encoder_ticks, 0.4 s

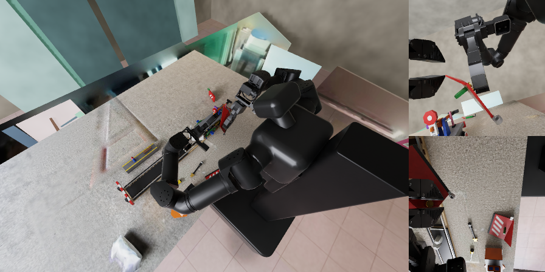R joints -46 -57 52 -142 16 -13 78, 268 -11 198, 9 50 -86, -1 87 50, 14. L joints -42 61 -54 -108 -57 -43 31, 338 8 252, -1 -99 15, 33 -14 -93, 25. Camera -38 468 996, 38 -36 -85, -70 -71 -1
1519,1404,2636,437,2234,1896,2941,14,1573,2738,1432,824,1394,1562,2404,25

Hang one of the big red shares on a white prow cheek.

1461,1457,2661,418,2302,1885,3000,0,1573,2829,1497,685,1187,1656,2425,25
